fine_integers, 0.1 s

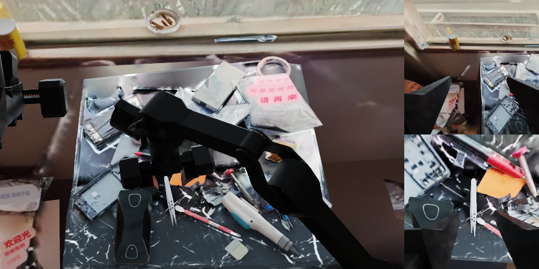R 284 62 48, -1 -3 -100, 12 -99 3, 50. L 352 314 291, 78 1 -62, 1 -100 -2, 86. Camera -266 35 1000, 58 -4 -82, -8 -100 0
28407,6205,4769,31098,1899,-162,4998,35244,31413,29057,-28137,31,-13581,8564

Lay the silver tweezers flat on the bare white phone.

28124,6461,4302,31047,1891,-290,2450,35244,31413,29060,-28137,31,-13583,8600
